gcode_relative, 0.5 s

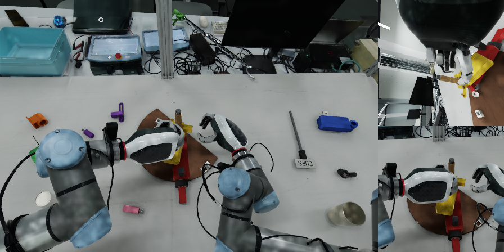R 587 -136 124, 27 88 -39, 96 -28 3, 33, tips -29 112 190, -30 159 191, -52 159 185, -19 106 114, -62 116 85. L 542 -3 196, 50 -8 -87, 12 99 -2, 66, tips -66 -91 182, -64 -175 186, -84 -159 173, -37 -102 119, -79 -117 77. Camera 186 -29 844, 50 -7 -86, -6 -100 5

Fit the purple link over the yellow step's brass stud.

T1 G91 G1 X-1.3 Y-4.9 Z1.8 A0.0 B0.0 C0.0 S40.1
T2 G91 G1 X0.0 Y0.0 Z0.0 A0.0 B0.0 C0.0 S73.7
